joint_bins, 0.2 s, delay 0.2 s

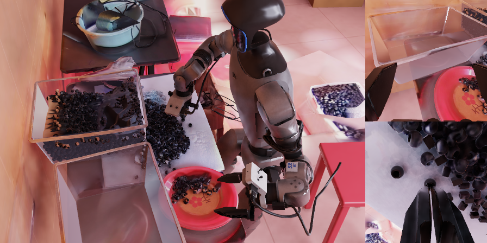R joints -18 -53 35 -34 2 86 44, 151 -208 25, -1 0 -100, 81 -59 -1, 3. L joints 9 19 77 -39 -16 50 -82, 165 281 209, 90 -35 -25, -34 -94 6, 82. Camera 371 839 978, -15 -72 -68, -98 20 0

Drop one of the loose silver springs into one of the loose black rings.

128 128 128 128 128 128 128 50 128 128 128 128 128 128 128 255
